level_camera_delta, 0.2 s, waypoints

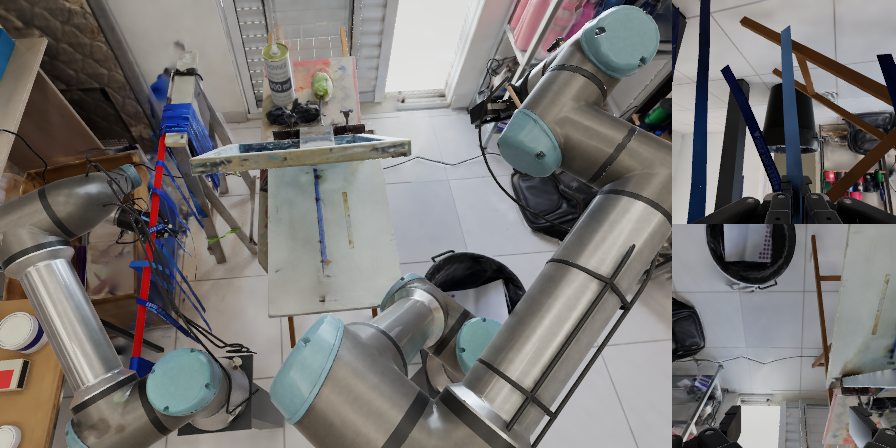R 294 557 531, -4 88 47, -100 0 -8, 88. L -557 1125 609, 91 38 -18, 19 0 98, 8. Camera 989, -2 87 49, 100 3 0

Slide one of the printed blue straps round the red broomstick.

L503544499499508495492
